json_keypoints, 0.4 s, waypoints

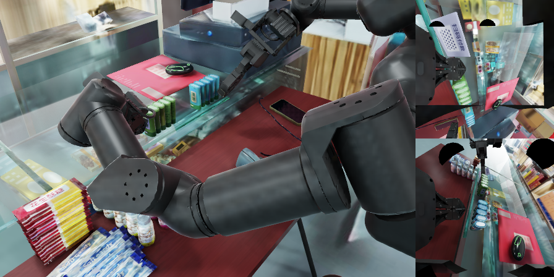R 562 -193 150, 38 52 -76, 25 -85 -46, 0. L 646 75 117, 42 -50 -76, -21 -87 45, 0. Camera -69 622 694, 53 -63 -57, -76 -65 0
{"right": {"points": [516.6, -255.9, 241.9, 559.5, -184.5, 154.9, 564.5, -201.5, 145.7]}, "left": {"points": [595.7, 135.1, 208.3, 644.1, 66.7, 121.8, 648.3, 84.0, 112.8]}}

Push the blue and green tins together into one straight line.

{"right": {"points": [536.6, -346.3, 230.3, 580.1, -275.4, 143.2, 585.0, -292.5, 134.0]}, "left": {"points": [594.9, 134.5, 208.2, 644.2, 66.7, 121.8, 648.3, 84.1, 112.8]}}
